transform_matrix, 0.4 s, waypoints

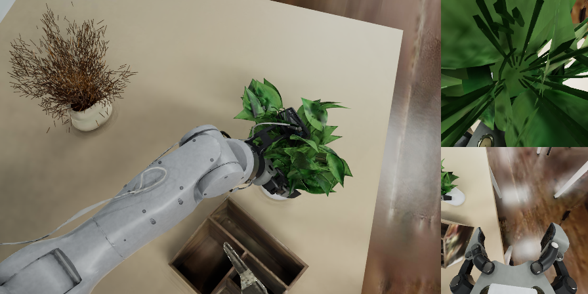R 462 -244 193, 81 13 -58, 14 -99 -3, 121. L 603 128 70, 58 -28 -77, -43 -90 1, 121. Camera 236 7 905, 36 27 -90, 60 -80 0
right matrix: 0.573 0.138 0.808 0.462 0.059 -0.990 0.128 -0.244 0.817 -0.026 -0.576 0.193; gripper: 0.121
left matrix: 0.695 -0.428 0.578 0.603 -0.322 -0.904 -0.282 0.128 0.643 0.010 -0.766 0.070; gripper: 0.121

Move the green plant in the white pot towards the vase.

left matrix: 0.691 -0.428 0.583 0.603 -0.323 -0.904 -0.281 0.127 0.647 0.005 -0.763 0.071; gripper: 0.081
